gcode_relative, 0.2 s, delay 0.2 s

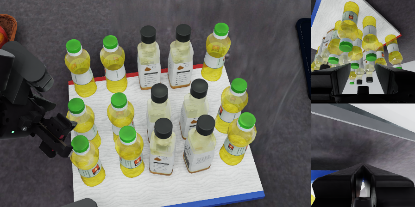R 143 137 25, 48 29 -83, -39 92 9, 0. L 278 154 242, 46 -40 -79, 65 76 0, 49. Camera -2 2 760, 51 0 -86, 1 -100 0

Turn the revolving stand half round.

T1 G91 G1 X-1.6 Y3.8 Z6.4 A-0.3 B0.0 C-0.1 S0.0
T2 G91 G1 X0.0 Y0.0 Z0.0 A0.0 B0.0 C0.0 S49.6
